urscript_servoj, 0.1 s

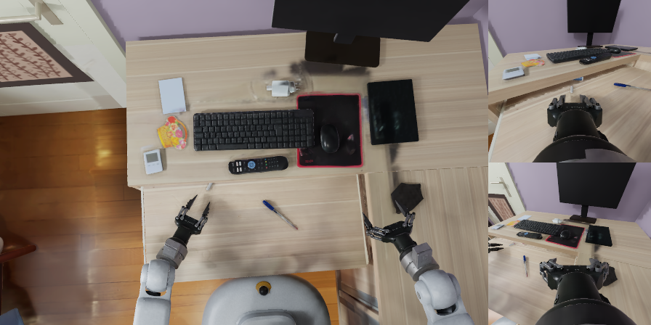R joints -109 41 53 125 47 -35 -5, 411 -340 182, 77 21 -61, 26 -96 0, 102. L joints 86 -63 -27 -97 -14 13 22, 482 193 26, 76 -44 -47, -50 -86 0, 47. Camera 368 62 1509, 15 -1 -99, -8 -100 0
servoj([-1.9013, 0.7158, 0.9222, 2.1868, 0.8183, -0.6064, -0.0914]) # right
rq_move(0) # right
servoj([1.5050, -1.1018, -0.4790, -1.6860, -0.2488, 0.2345, 0.3813]) # left
rq_move(138) # left

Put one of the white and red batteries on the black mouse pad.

servoj([1.4437, -1.1196, -0.4487, -1.6410, -0.2345, 0.2444, 0.3777]) # left
rq_move(161) # left
